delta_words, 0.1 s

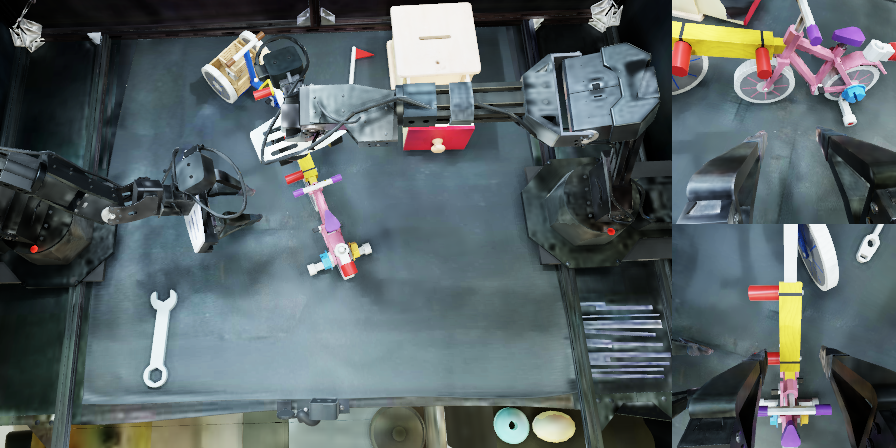R -58 747 368, -13 95 28, 92 1 38, 44. L -145 809 291, 84 51 18, 28 -12 -95, 41. Camera 914, -1 95 30, 100 1 0

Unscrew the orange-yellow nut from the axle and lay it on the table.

R right 0 open 1 L right 5 down 23 near 33 tipaway 5 cw 2 tipright 2 open 1
